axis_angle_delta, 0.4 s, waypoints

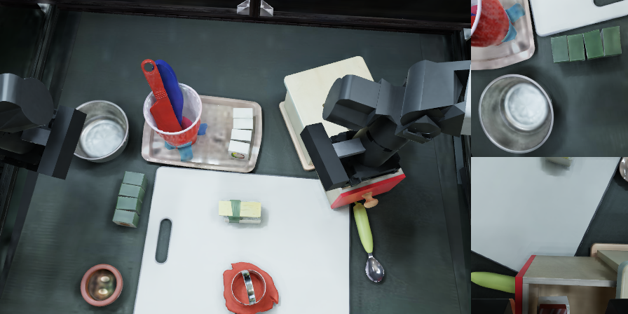R 49 -213 97, -14 21 -97, 92 38 -5, 21. L 52 309 135, 13 -30 -94, -95 22 -21, 43. Camera -197 -15 796, 35 2 -94, 6 -100 0

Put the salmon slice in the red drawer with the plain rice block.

right position: 0.5 1.3 -1.0; rotation: 0.97 -0.20 -0.12 4.4; gripper: 0.0
left gripper: 4.2
